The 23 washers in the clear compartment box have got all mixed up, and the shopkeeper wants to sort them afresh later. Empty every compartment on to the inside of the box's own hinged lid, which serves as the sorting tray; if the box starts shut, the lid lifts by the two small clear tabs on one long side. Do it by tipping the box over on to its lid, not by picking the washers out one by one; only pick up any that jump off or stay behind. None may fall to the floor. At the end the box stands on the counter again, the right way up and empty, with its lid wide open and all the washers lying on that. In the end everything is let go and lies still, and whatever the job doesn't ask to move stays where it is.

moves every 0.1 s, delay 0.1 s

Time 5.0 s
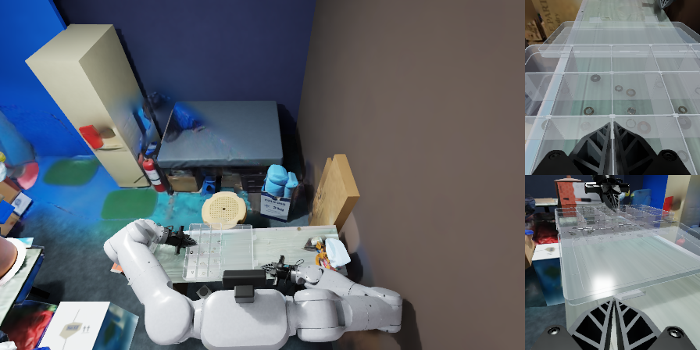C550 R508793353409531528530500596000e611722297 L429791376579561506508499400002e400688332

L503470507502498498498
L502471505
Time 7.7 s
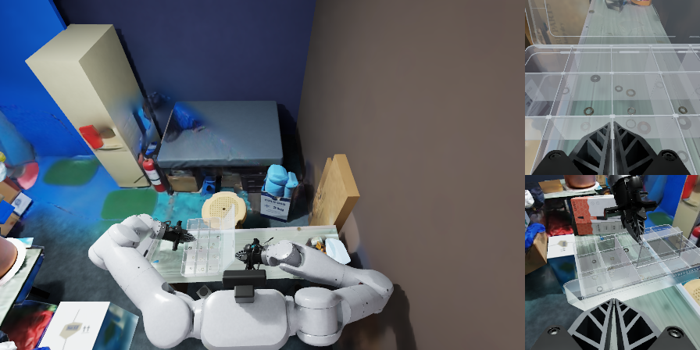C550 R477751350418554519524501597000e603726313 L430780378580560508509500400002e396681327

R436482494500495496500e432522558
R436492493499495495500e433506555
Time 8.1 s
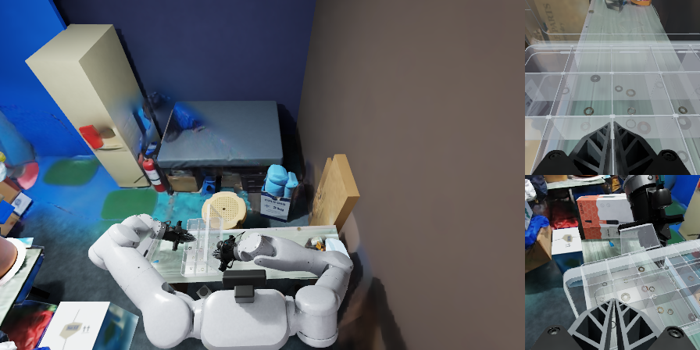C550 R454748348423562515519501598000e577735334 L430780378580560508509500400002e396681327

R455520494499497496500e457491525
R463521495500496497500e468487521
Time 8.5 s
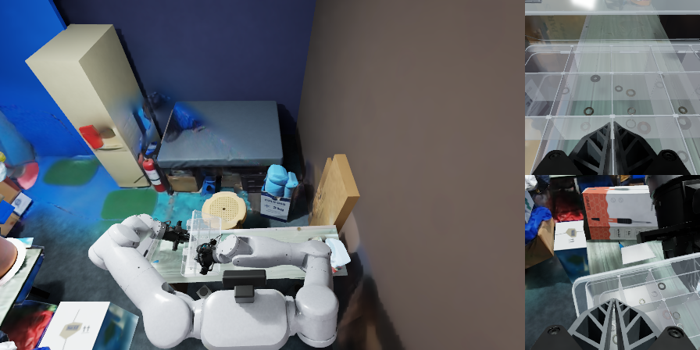C550 R437756346426566511515501599000e561733342 L430780378580560508509500400002e396681327

R488513499e492486511
R493508499e496481514
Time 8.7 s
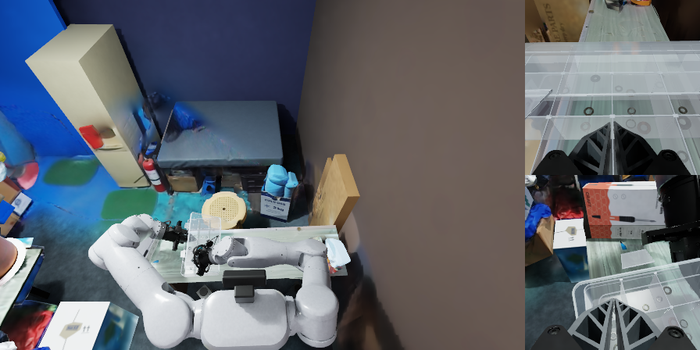C550 R433760346426566510514501599000e558732344 L430780378580560508509500400002e396681327

R499502503
R500500502
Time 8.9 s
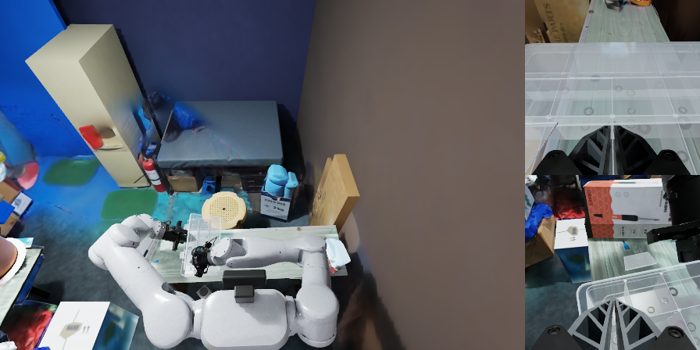C550 R432761346426567510514501599000e558728346 L430780378580560508509500400002e396681327

hold
hold
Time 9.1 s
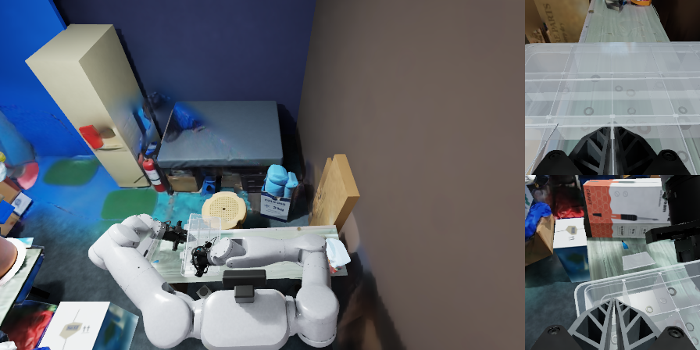C550 R433761346426567510514500599000e558728346 L430780378580560508509500400002e396681327

R511494500
R522490499
R538491505502500505500e547479498 L500498499500504502498
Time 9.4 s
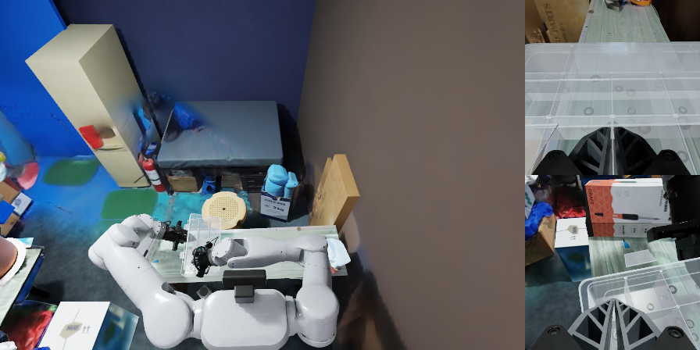C550 R435760345426567510513501599000e561727346 L430780378580560507509500400002e396681327

R549494509502500509500e566474488 L500497499500508505498
R555507518503501513500 L499493501501517510498
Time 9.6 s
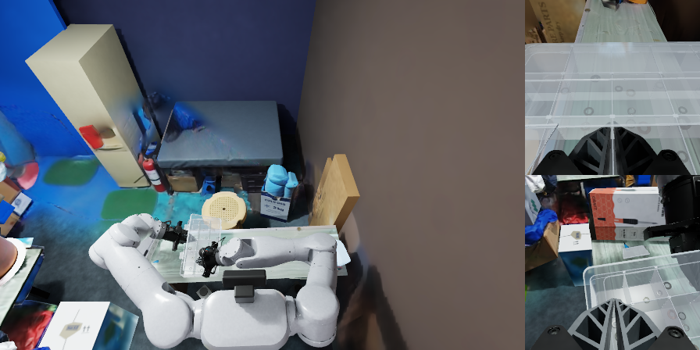C550 R442757345422562509512501599000e570724345 L430780377579562504506500400002e397680327

R550515521503501518500 L499491501501524513498e513491511
R548523519502502516500 L500489503504527515498e514488510
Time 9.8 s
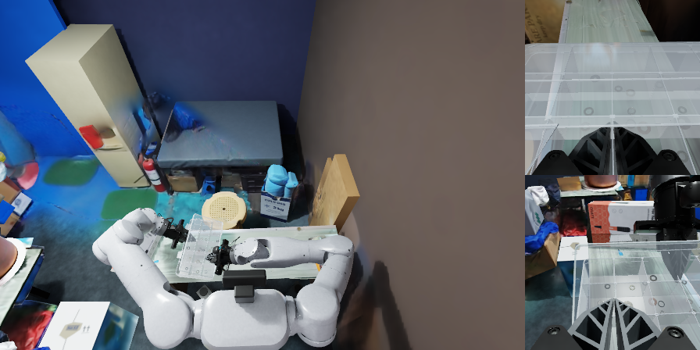C550 R451757348414550510511500599000e584721340 L429779376573568492491499400002e400678330

R544522518501502514500 L501487504506526514498
R535518514501501511500 L502487503507527514498
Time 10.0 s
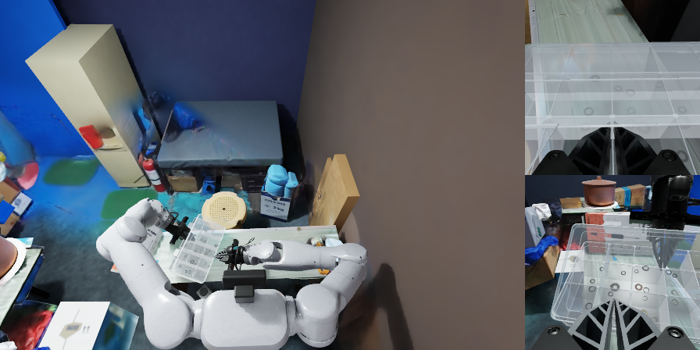C550 R459760352408538511511499599000e593720332 L429777376562576481471500404002e403676332

R529516512501502509500 L501488502507528514498
R519510507500501506500 L501488500508528513498e511480501
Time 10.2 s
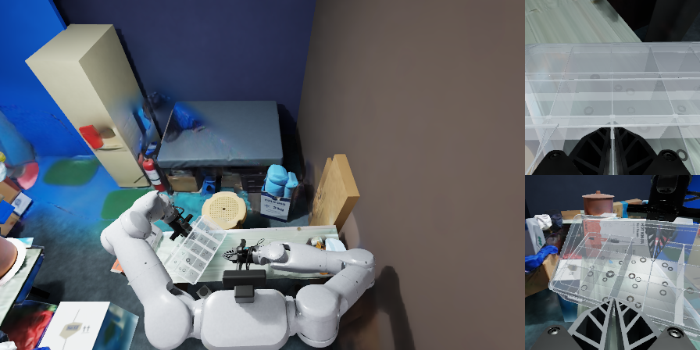C550 R465763354405530511512499599000e598720328 L429775376549583474452500412002e407671334

R512508504500501502500 L501489500510528512498e504481495
R505503502 L505489502512527509498
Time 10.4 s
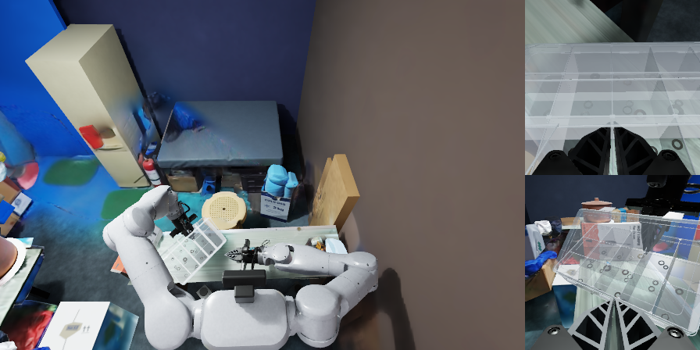C550 R468764355404527512512500599000e599720326 L428774375537588469439498421002e409668335

R502502501 L504489501512527509498
L503489500513527507498
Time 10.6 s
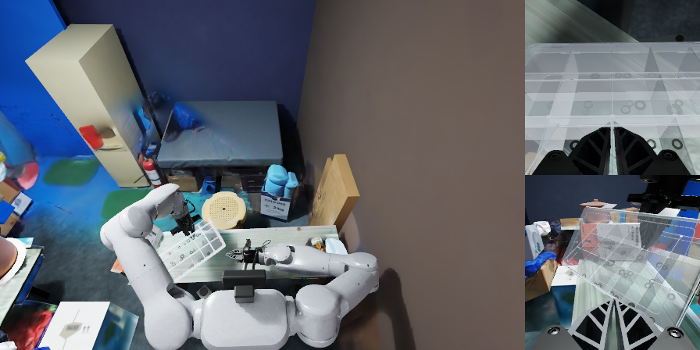C550 R469765356404526512513500599000e600720325 L428772375521594472421500439002e410663333

L503490500514527506498e486488481
L503490500515526505498e478493476
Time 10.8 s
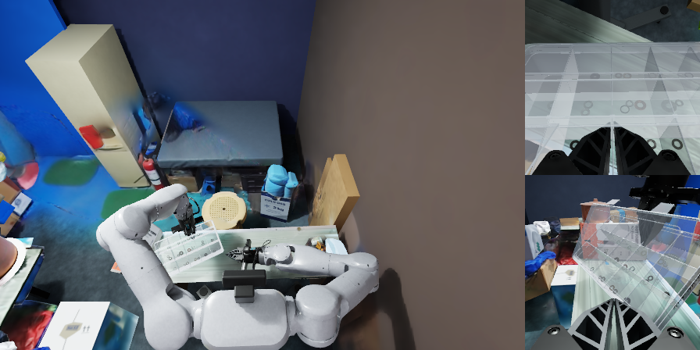C550 R469765356404526512513500599000e600720325 L428770375510597477410499457002e409659330

L506491500516526503498
L506491499519525501498
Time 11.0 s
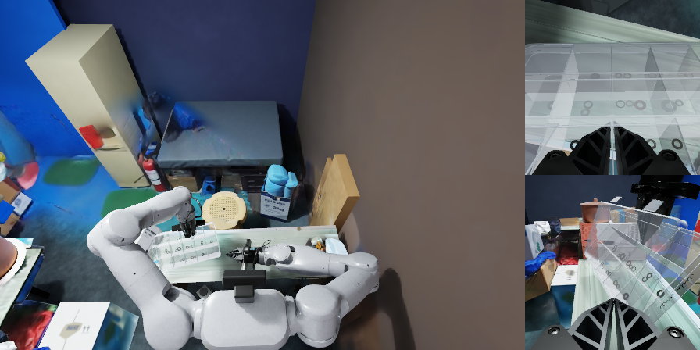C550 R469765356404526512513500599000e600720325 L428769376502599487403499476002e404658325

L505491499521523500498
L506492498525517498498
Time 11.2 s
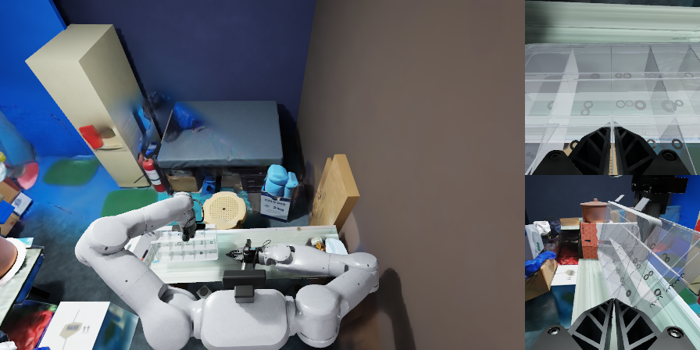C550 R469765356404526512513500599000e600720325 L428767376498600501400499494002e398658318

L507493498528512497498
L507496495529505495498
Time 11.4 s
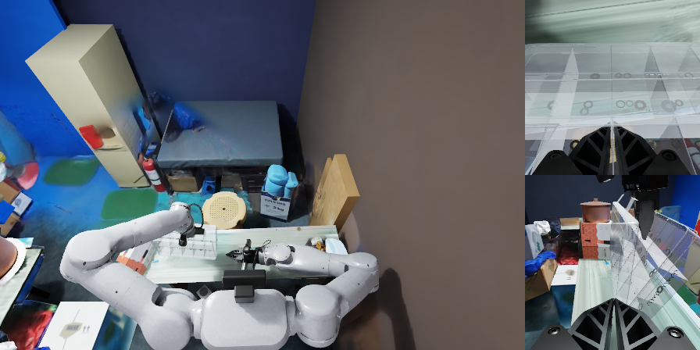C550 R469765356404526512513500599000e600720325 L429766376499599516400498504002e393660311

L507497495530501494498
L508498494528499494498
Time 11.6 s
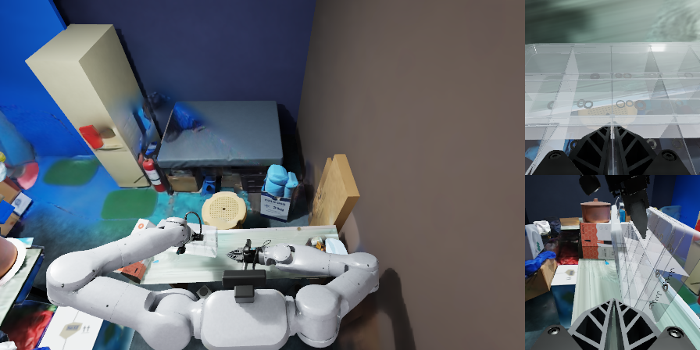C550 R469765356404526512513500599000e600720325 L429765376501591542401497510002e383672295

L510498495527499493498
L508496499526500494498e503477492
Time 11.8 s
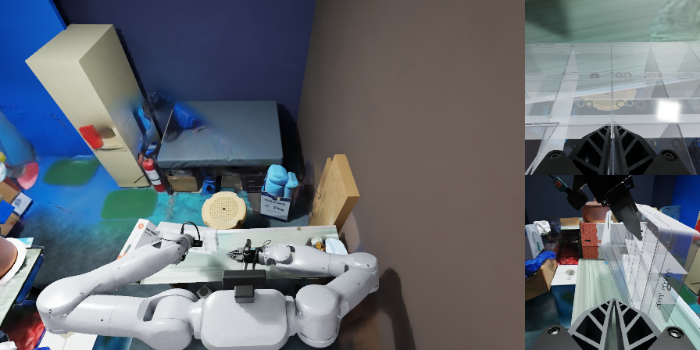C550 R469765356404526512513500599000e600720325 L430765375504582558400499509002e379681285

L501497495524500497498e504477500
L499502491518500499498
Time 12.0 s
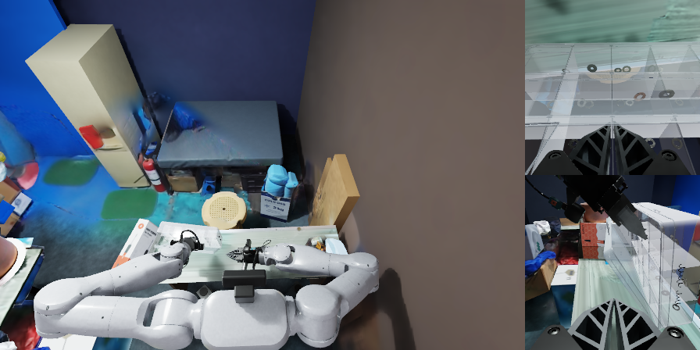C550 R469765356404526512513500599000e600720325 L432764376507568573400500509002e380677284

L500503492515500499498
L501503494515500498498
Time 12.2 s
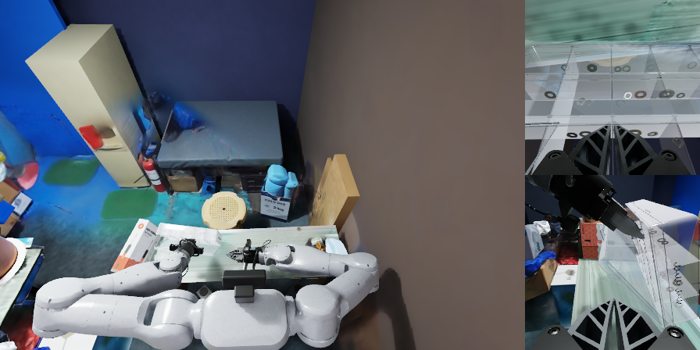C550 R469765356404526512513500599000e600720325 L431763374507558581400499509002e380677284

L501502495515500497498
L500503495515499497498
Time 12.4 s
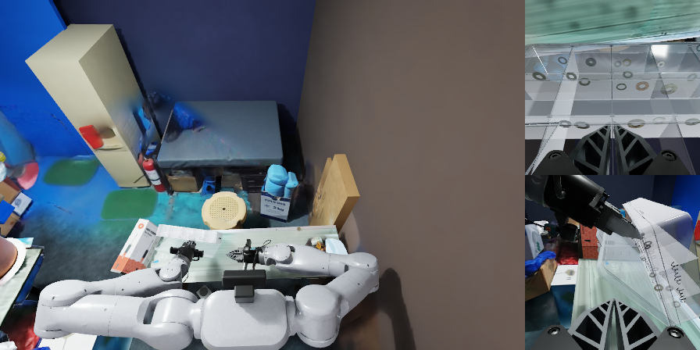C550 R469765356404526512513500599000e600720325 L432763374508548588400499510002e379681284

L499502496516499497498
L500502495515499497498
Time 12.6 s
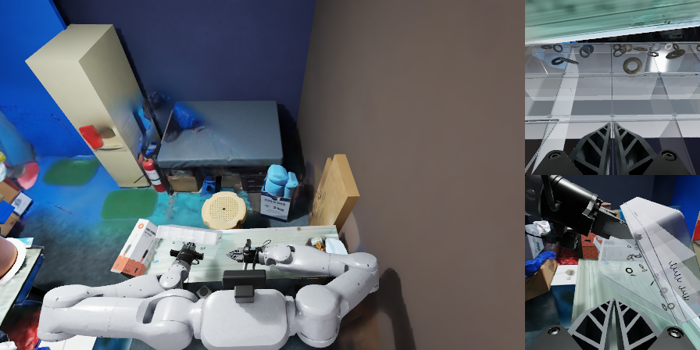C550 R469765356404526512513500599000e600720325 L432763373509537593400499510002e379687282

L499502495514499497498
L500502497510499497498
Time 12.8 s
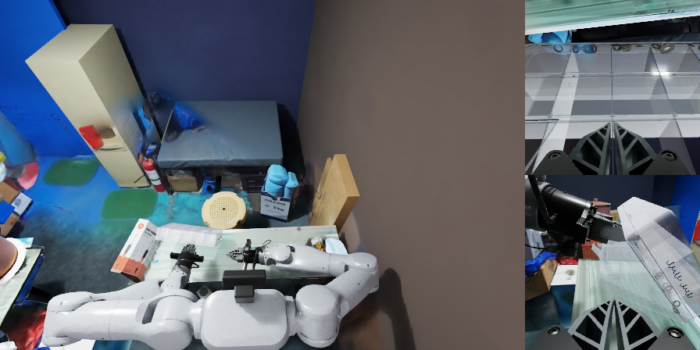C550 R469765356404526512513500599000e600720325 L432763372509526596400499510002e379693280

L499502498507499498498
L500498500504500499498
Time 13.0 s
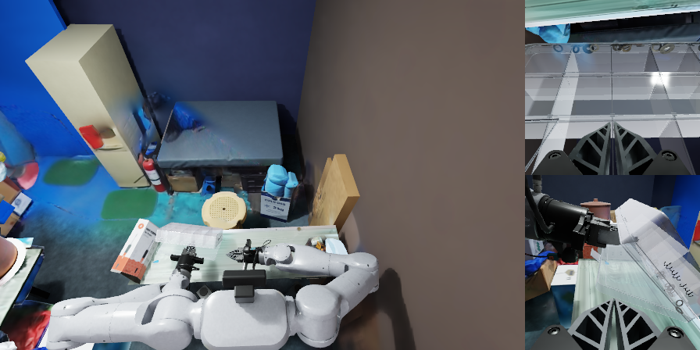C550 R469765356404526512513500599000e600720325 L432764371509520598400499509002e379697278

hold
L501498500
